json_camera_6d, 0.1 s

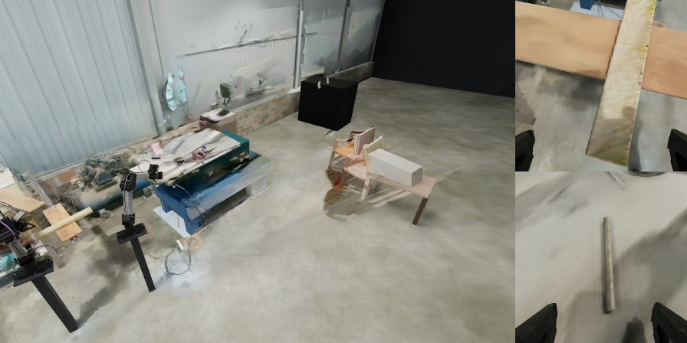R -930 38 2408, -16 1 99, 99 -5 16, 63. L -1610 373 1827, 33 21 92, 90 23 -38, 89. Camera 2214, 0 -85 -53
{"right": {"position": [-0.930, 0.038, 2.408], "rotation": [-0.054, -0.999, -0.002, 0.986, -0.053, 0.156], "gripper": 0.063}, "left": {"position": [-1.610, 0.373, 1.827], "rotation": [0.293, -0.950, 0.108, 0.897, 0.234, -0.375], "gripper": 0.089}}

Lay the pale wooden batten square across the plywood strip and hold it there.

{"right": {"position": [-0.924, -0.009, 2.357], "rotation": [-0.072, -0.995, -0.062, 0.986, -0.080, 0.147], "gripper": 0.090}, "left": {"position": [-1.610, 0.373, 1.827], "rotation": [0.293, -0.950, 0.108, 0.897, 0.233, -0.376], "gripper": 0.090}}
